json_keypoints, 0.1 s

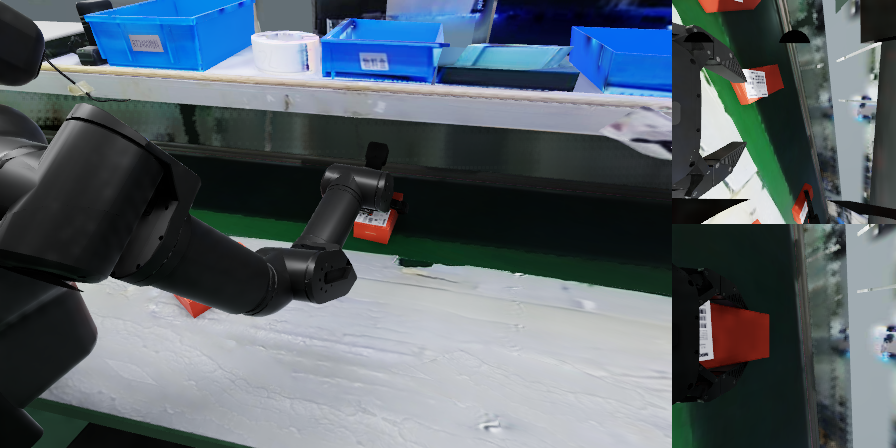R 709 -315 11, 74 4 -67, 5 -100 0, 91. L 375 347 107, 79 -21 -58, -25 -97 0, 108. Camera -160 -541 624, 73 31 -60, 39 -92 0
{"right": {"points": [620.2, -319.6, 91.5, 706.3, -259.4, 11.3, 712.2, -370.0, 11.1]}, "left": {"points": [280.7, 371.7, 176.6, 358.8, 285.0, 106.7, 391.4, 408.6, 106.8]}}

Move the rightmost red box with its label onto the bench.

{"right": {"points": [619.6, -319.3, 110.2, 706.2, -272.3, 29.8, 710.7, -356.5, 29.6]}}
